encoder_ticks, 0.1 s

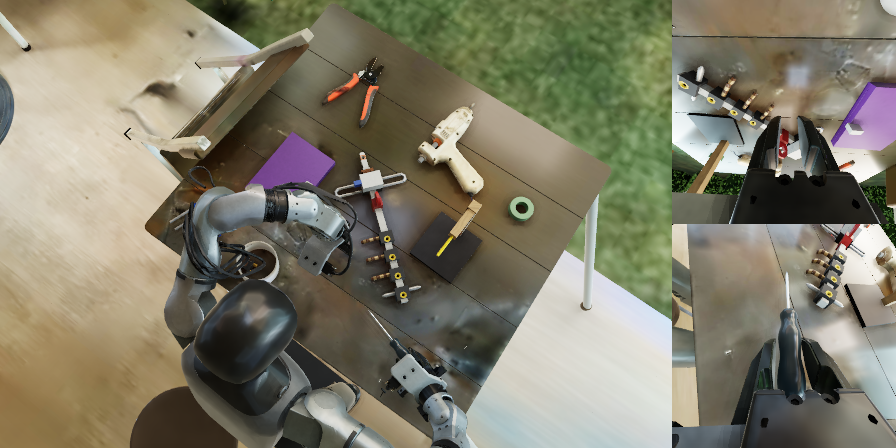R joints -62 -103 103 -4 40 -44 24, 199 -202 41, 33 68 -66, 94 -22 24, 27. L joints -131 42 -121 9 -9 -31 -54, 303 50 89, 16 -2 -99, -5 100 -3, 18. Camera 51 -151 1237, 23 19 -96, 61 -79 -1
1341,880,3223,2002,2500,1545,2324,27,556,2529,666,2147,1950,1698,1438,18

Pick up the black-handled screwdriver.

1288,874,3178,1984,2397,1564,2315,0,574,2550,674,2130,1871,1780,1447,18
